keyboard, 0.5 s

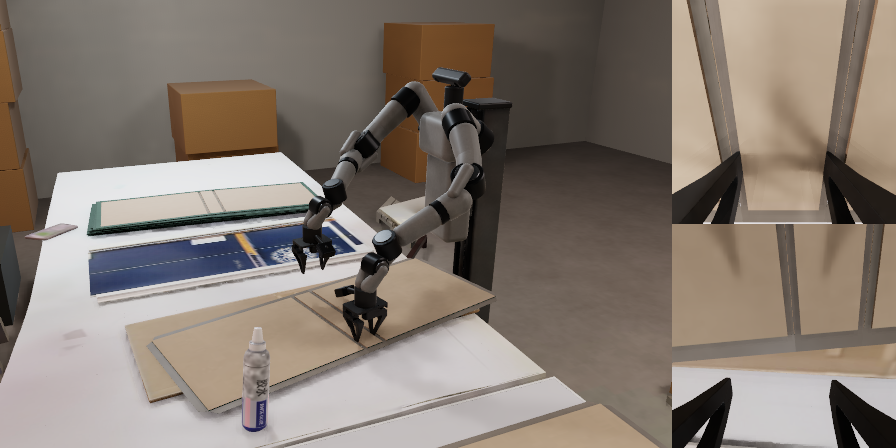R -70 743 1653, 0 100 0, -88 0 -48, 61. L 74 808 1378, 0 100 0, 81 0 58, 50. Camera 829, 0 34 94, 100 0 0

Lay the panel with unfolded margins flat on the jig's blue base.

R> d7 f12 s3 e1 L> a5 f2 w14 e4 x14
